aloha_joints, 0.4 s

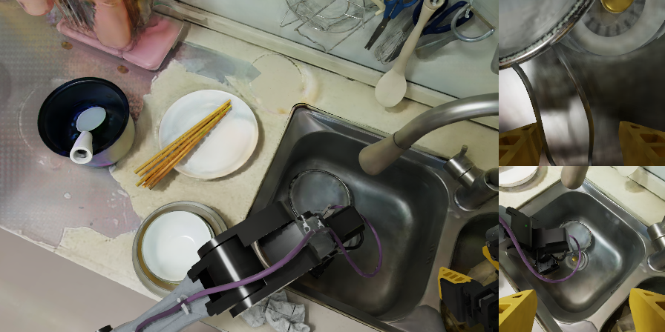R joints -59 56 60 -90 -46 -84, 165 -276 224, 64 32 -70, 45 -89 0, 63. L joints -56 145 79 -21 -2 -17, 231 -103 -164, 6 -4 -100, -63 -78 -1, 53. Camera 69 22 809, 35 1 -94, 6 -100 1
[-0.975, 2.526, 1.383, -0.368, -0.029, -0.294, 0.57, -1.022, 0.969, 1.042, -1.569, -0.794, -1.460, 0.68]

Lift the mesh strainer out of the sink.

[-0.960, 2.550, 1.396, -0.376, -0.022, -0.288, 0.58, -1.022, 0.969, 1.042, -1.569, -0.794, -1.460, 0.69]
